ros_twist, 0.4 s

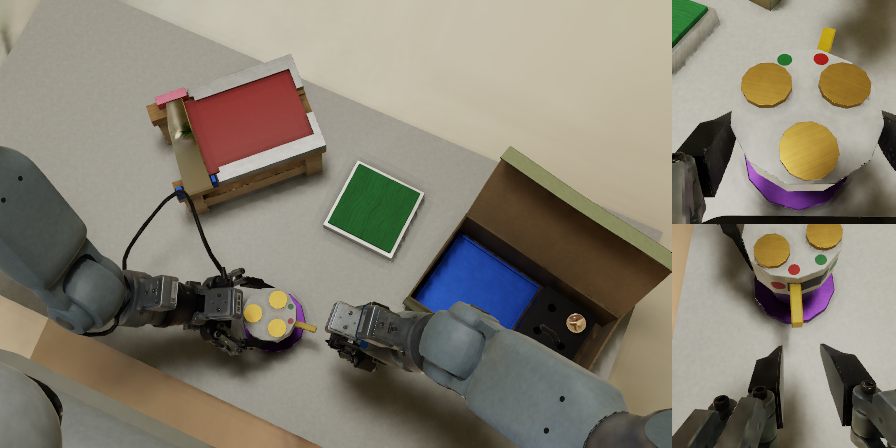R 275 -115 125, -6 52 -85, 99 12 0, 26. L 264 -19 96, 31 -71 -64, -91 -41 0, 78. Camera 140 -180 1380, 22 10 -97, 41 -91 0

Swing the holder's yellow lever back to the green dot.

right_twist: {linear: {x: 0.000, y: 0.000, z: 0.000}, angular: {x: 0.00, y: 0.00, z: 0.00}}
right_gripper: {position: 0.026}
left_twist: {linear: {x: 0.000, y: -0.001, z: -0.006}, angular: {x: 0.00, y: 0.00, z: 0.00}}
left_gripper: {position: 0.038}
